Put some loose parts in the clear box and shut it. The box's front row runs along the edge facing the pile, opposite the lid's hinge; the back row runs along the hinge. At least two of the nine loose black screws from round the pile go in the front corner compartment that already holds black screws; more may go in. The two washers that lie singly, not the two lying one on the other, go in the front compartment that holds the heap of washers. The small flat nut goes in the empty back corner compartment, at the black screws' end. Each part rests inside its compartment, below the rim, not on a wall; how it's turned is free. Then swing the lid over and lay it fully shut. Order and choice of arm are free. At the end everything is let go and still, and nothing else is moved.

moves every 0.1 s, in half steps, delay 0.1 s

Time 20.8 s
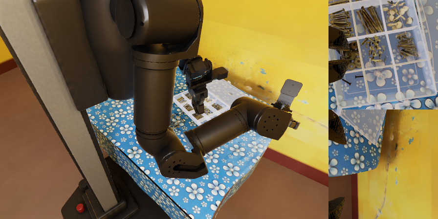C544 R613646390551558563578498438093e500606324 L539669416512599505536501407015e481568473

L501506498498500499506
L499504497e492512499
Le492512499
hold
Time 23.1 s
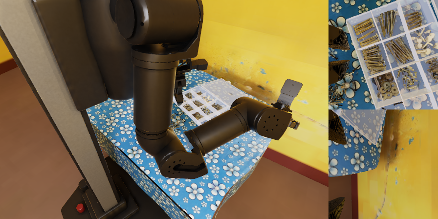C544 R613646390551558563578498438093e500606324 L514663429507600502521501402017e464564491

L436506538501512504500
L438506534498510506500
L440506534499510504500e447494524
L444508534499510504500e449498521
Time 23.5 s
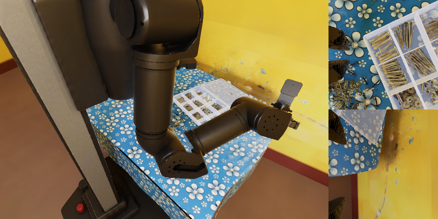C544 R613646390551558563578498438093e500606324 L502665436504600502513501401016e456562496

L449508525499506504500
L463504521499504502500
L476502509
L482504509499504502500
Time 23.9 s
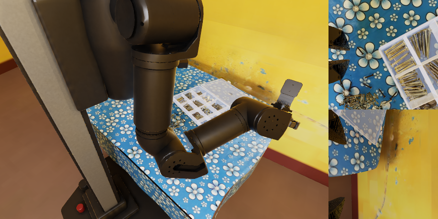C544 R613646390551558563578498438093e500606324 L493666441502600501508501400016e448561499

L484504509499506502500
L481506513
L484504509499504502500
L485504507
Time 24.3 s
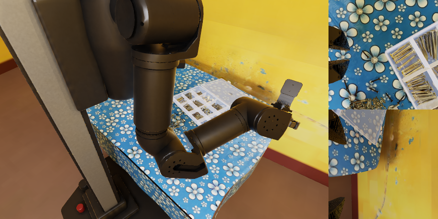C544 R613646390551558563578498438093e500606324 L490667443501600501505501400016e446560500

L487504506499504502500
L487504506
L489502507499504502500
L492502506
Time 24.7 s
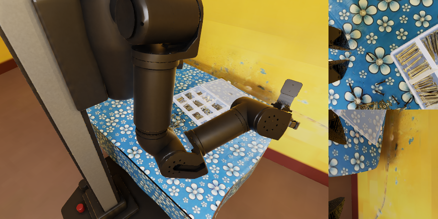C544 R613646390551558563578498438093e500606324 L487668444500600500502500400016e445560501

hold
hold
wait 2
L499516502
L499532504
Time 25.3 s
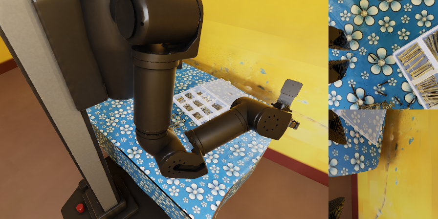C544 R613646390551558563578498438093e500606324 L487668445500600500501500400016e444559501

L496532499
L499522497
L501512496
L501508496
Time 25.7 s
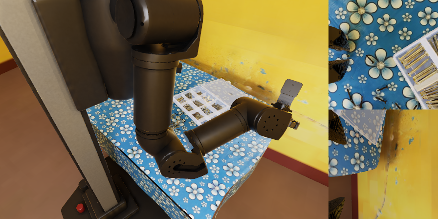C544 R613646390551558563578498438093e500606324 L486673446500600500501500400016e445561500

L501504496500500500495
L501504496500500500495
L501504496500500500495
L499502496500498500495
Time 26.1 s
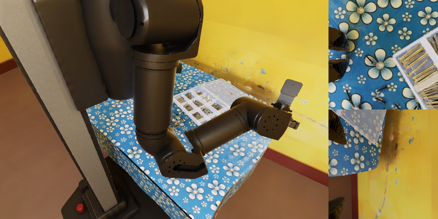C544 R613646390551558563578498438093e500606324 L487674446500600501501501400012e445562500

L499502497500498500495
L499502497498500499495
L498494499500500500495
L498486499
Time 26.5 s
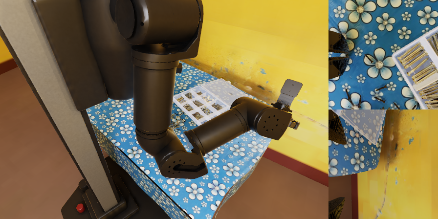C544 R613646390551558563578498438093e500606324 L487674445500600500502500400004e445561500

L503466497
L511450499
L513464500499502497506
L508486501
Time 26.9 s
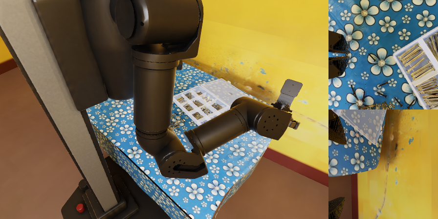C544 R613646390551558563578498438093e500606324 L487668445499600500502500400004e445559501

hold
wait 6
L526486492500500494500
L551472486499500489500
L552472484499502489500
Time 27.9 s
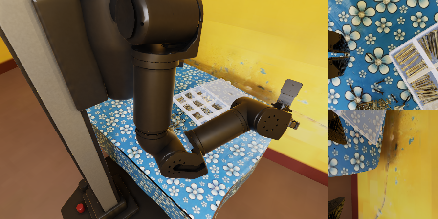C544 R613646390551558563578498438093e500606324 L490665444502600500501500400004e445558501

L555478483501502490500
L561480481501502490500
L573476478499502489500
L551484486500500494500
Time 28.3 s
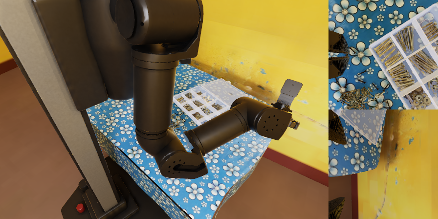C544 R613646390551558563578498438093e500606324 L501660440509600500500500400004e451558500

L552486484501500492500
L561486481501500492500e529512484
L575482479499502489500
L550488483498502493500
